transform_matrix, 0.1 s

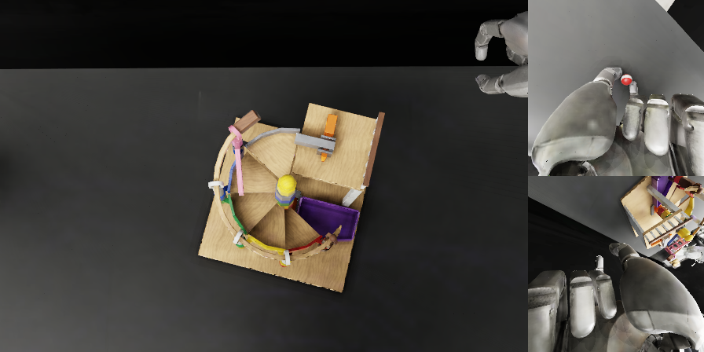R 583 -268 250, 2 26 -97, -100 6 0, 24, tips -48 -78 195, -44 -109 195, -26 -77 96, -8 -80 90, 10 -86 79. L 412 542 10, 7 25 -97, 97 -25 0, 28, tips -47 77 193, -46 113 194, -25 79 99, -6 81 93, 14 87 84. Camera 260 33 1030, 20 0 -98, 2 -100 0
right matrix: -0.058 -0.998 0.018 0.583 -0.964 0.061 0.260 -0.268 -0.261 -0.002 -0.965 0.250; gripper: 0.024; thumb: -0.048 -0.078 0.195; index: -0.044 -0.109 0.195; middle: -0.026 -0.077 0.096; ring: -0.008 -0.080 0.090; little: 0.010 -0.086 0.079
left matrix: 0.236 0.970 0.065 0.412 0.938 -0.245 0.247 0.542 0.255 0.003 -0.967 0.010; gripper: 0.028; thumb: -0.047 0.077 0.193; index: -0.046 0.113 0.194; middle: -0.025 0.079 0.099; ring: -0.006 0.081 0.093; little: 0.014 0.087 0.084

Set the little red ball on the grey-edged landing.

right matrix: -0.058 -0.998 0.017 0.583 -0.964 0.061 0.260 -0.268 -0.261 -0.002 -0.965 0.250; gripper: 0.026; index: -0.044 -0.108 0.195
left gripper: 0.025; thumb: -0.048 0.076 0.194
